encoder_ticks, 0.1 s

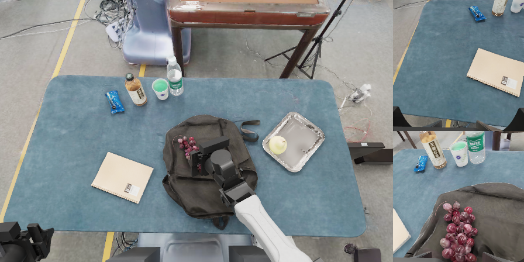R joints 26 97 62 2 -6 12, 409 -24 118, 71 45 -54, 39 -89 -24, 74. L joints 61 63 72 -67 36 49, 174 417 237, 72 9 -69, 6 -100 -7, 50. Camera 206 -7 878, 38 -1 -92, -2 -100 0
2343,3151,2753,2071,1982,2188,74,2747,2768,2869,1284,2452,2603,50

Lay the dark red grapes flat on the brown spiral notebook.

2346,3214,2771,2113,1976,2196,74,2747,2768,2869,1284,2452,2603,50
